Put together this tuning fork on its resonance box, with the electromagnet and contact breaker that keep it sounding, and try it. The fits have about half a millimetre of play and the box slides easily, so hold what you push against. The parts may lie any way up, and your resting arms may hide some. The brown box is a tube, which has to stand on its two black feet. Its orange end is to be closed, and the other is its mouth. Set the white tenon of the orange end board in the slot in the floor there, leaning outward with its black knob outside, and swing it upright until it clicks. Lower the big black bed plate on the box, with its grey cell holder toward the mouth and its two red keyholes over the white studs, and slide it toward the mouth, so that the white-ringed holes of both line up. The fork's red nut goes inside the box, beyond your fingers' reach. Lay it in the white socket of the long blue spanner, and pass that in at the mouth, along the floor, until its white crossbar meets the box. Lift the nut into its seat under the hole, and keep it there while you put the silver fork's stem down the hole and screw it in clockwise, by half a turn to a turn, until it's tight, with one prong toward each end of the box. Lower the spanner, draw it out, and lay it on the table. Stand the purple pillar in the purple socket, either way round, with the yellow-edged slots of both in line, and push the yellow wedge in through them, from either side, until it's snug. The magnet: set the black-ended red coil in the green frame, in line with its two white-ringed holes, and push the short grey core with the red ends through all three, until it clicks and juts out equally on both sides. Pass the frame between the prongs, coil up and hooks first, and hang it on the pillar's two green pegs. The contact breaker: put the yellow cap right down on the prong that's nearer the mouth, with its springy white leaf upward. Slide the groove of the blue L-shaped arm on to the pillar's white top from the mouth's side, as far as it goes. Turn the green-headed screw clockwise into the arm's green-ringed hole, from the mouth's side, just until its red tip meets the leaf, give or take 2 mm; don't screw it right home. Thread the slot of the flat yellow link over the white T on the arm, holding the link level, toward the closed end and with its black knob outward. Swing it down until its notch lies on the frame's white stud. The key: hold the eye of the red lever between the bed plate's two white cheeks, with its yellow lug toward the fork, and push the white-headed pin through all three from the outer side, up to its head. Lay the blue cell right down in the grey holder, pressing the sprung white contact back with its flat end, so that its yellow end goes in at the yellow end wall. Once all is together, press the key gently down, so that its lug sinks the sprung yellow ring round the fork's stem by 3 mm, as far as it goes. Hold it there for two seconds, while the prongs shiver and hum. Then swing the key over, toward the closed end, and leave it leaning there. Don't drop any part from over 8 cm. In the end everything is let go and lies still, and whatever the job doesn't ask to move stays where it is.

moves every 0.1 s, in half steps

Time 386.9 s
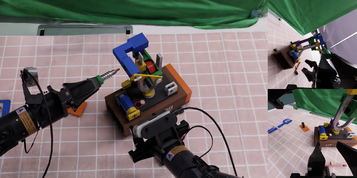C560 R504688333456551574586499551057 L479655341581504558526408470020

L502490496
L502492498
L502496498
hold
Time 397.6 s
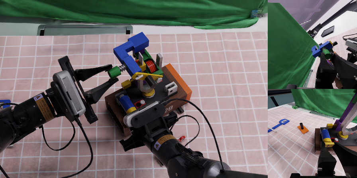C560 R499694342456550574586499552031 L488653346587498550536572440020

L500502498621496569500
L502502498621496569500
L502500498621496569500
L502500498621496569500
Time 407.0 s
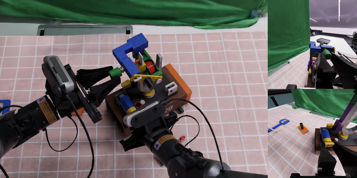C560 R499694342456550574586499552031 L489654346585495552552506415021

L502500502620492571500
L502500502618492572500
L502500500617492570500
L504500500615492570500
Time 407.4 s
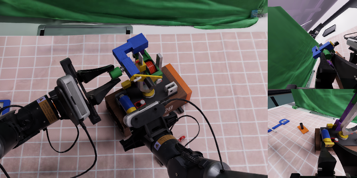C560 R499694342456550574586499552031 L490653346585496552537575445021

L504500500615494570500
L504502500615494570500
L502502500615494570500
L504502502615494570500
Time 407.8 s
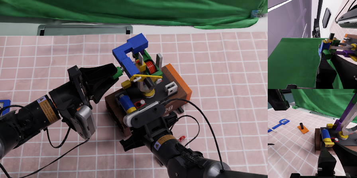C560 R499694342456550574586499552031 L490653345586497552505600498021

L504502502615494568500
L504502500615494570500
L504502502615494570500
L504502502615494570500
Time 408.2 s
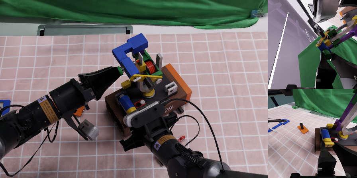C560 R499694342456550574586499552031 L490653345585498552463568563021

L504502502578496546500
L504502500540500525500
L502502500513502509500
hold
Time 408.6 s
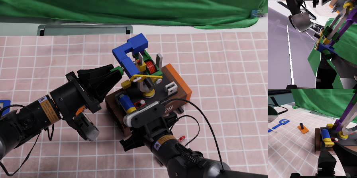C560 R499694342456550574586499552031 L491653345585498553454545577021

hold
hold
hold
hold
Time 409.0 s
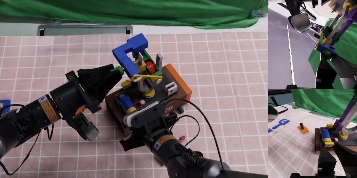C560 R499694342456550574586499552031 L491653345585498552454543577021

hold
hold
hold
L500502502500500500514
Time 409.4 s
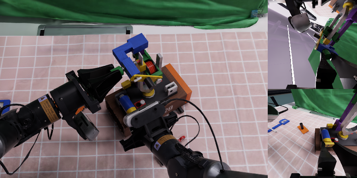C560 R499694342456550574586499552031 L491654345586498552454543578023

L500502500500500500512
L500500500500500500506
L500496500
L500496500
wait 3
L500496500462502475500
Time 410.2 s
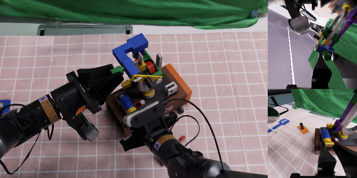C560 R499694342456550574586499552031 L491654345586499551454543578031

L500498502424504451500
L500498500393506436500
L500500500383506430500
L500502500378508429500
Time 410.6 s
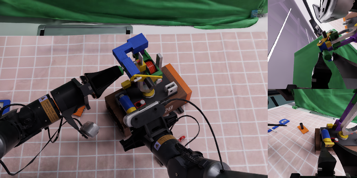C560 R499694342456550574586499552031 L491653345586497550480589540031

L500502500378506429500
L498502502378506429500
L498502502378506429500
L498504502376506429500
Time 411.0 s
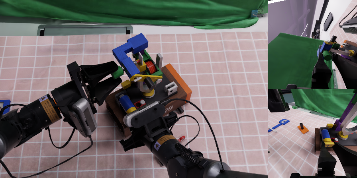C560 R499694342456550574586499552031 L491653346586495550520595475031

L498504502377506431500
L498504502377506431500
L498504500377506431500
L498502500416504454500
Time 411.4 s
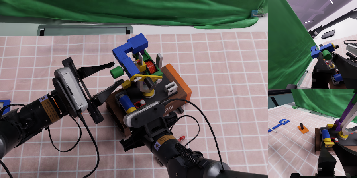C560 R499694342456550574586499552031 L490653346586495551548545425031

L498502500456502477500
L500502500486500495500
L498502500
hold
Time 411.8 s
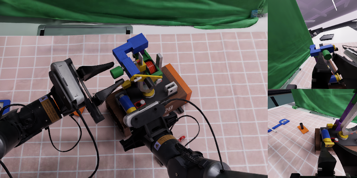C560 R499694342456550574586499552031 L490653346586495551550533420031

L498502502486500497500
L496500504473502492500
L496500504477500492500
L498498502488500495500
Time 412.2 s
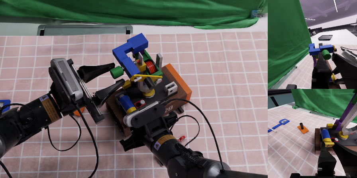C560 R499694342456550574586499552031 L491654346586497551550522416031

L496498502
L496498502
L496498502
L496498502
L498498502
hold
